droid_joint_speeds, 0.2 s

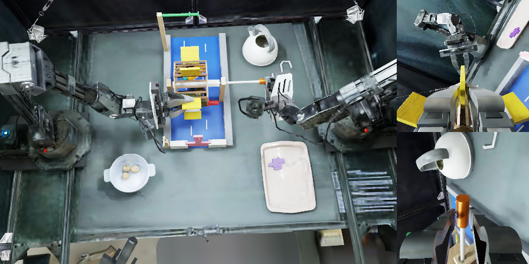R joints 15 -9 53 -66 66 49, 112 -202 124, 80 24 -55, -58 1 -82, 16. L joints 11 10 59 11 -71 62, 48 37 156, -1 -100 0, -42 0 -91, 6. Camera -316 27 970, 32 -1 -95, -6 -100 -1

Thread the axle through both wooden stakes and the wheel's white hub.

[-0.13, 0.34, -0.39, -0.05, -0.07, -0.09, 0.80, 0.00, 0.00, 0.00, 0.00, 0.00, 0.02, 1.00]
